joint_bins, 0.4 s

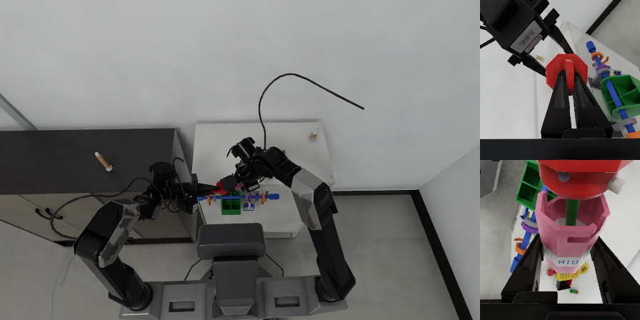R joints 40 124 -116 57 5 -75, 336 -27 120, 21 35 -91, 86 38 34, 48. L joints -24 101 -42 -35 -57 81, 285 54 166, 11 -97 -23, -54 14 -83, 6. Camera -81 -7 958, 52 -3 -86, -4 -100 1

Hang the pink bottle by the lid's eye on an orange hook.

128 128 128 128 128 128 8 125 134 125 123 131 126 0
